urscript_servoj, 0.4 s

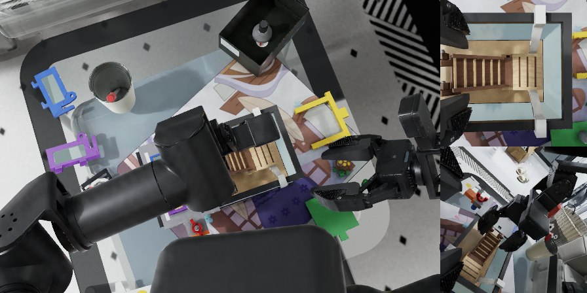R joints -36 -105 91 -137 -73 -8 19, 220 -184 265, 32 79 -52, 64 -58 -50, 74. L joints -51 13 -83 -106 12 86 -36, 315 -52 106, 1 -17 -98, -100 -1 -1, 61. Camera 130 16 1174, 20 -7 -98, -33 -94 0
servoj([-0.6223, -1.8297, 1.5870, -2.3917, -1.2788, -0.1391, 0.3396]) # right
rq_move(25) # right
servoj([-0.8944, 0.2264, -1.4494, -1.8438, 0.2014, 1.5048, -0.6346]) # left
rq_move(65) # left

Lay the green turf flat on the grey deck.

rq_move(26) # right
servoj([-0.8909, 0.2216, -1.4488, -1.8463, 0.2011, 1.5103, -0.6326]) # left
rq_move(63) # left
